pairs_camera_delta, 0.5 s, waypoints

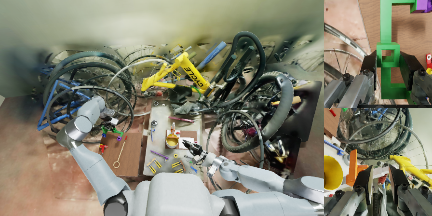R 137 215 947, -78 -46 43, 7 -75 -66, 22. L -380 175 1177, 13 68 72, -25 73 -64, 26. Camera 1187, -1 -46 -89

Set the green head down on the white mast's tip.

R: grip=+2 | L: position x=+160 y=-46 z=-109 rotation rx=+4.9 ry=+3.1 rz=-3.8 grip=-26
